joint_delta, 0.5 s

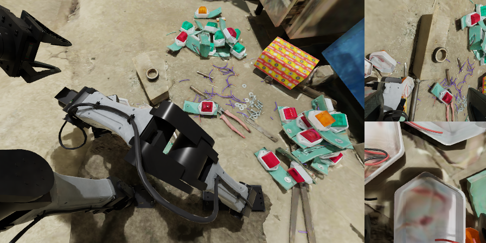R joints 63 132 109 -57 8 44, 245 236 43, 19 9 -98, 31 -95 -3, 98. L joints 34 97 111 -85 33 -15, 334 302 298, 53 -30 -79, 51 -63 58, 76. Camera 62 -2 563, 37 0 -93, 1 -100 1

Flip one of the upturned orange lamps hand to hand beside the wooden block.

R498517483520509497496 L518552526499551434494
